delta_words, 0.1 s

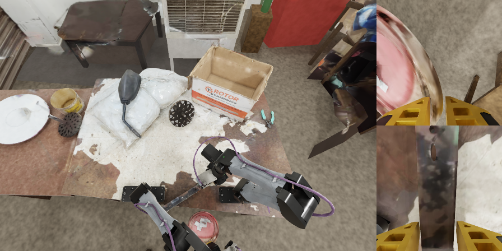R 118 869 161, -15 98 -14, -52 3 85, 29. L 98 957 -127, -19 88 44, 38 48 -79, 9. Camera 950, 0 89 46, 100 0 0

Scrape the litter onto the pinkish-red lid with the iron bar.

R right 17 up 11 away 33 ccw 1 tipleft 3 close 29 L left 18 up 17 near 9 tipaway 1 ccw 1 tipleft 2 close 9
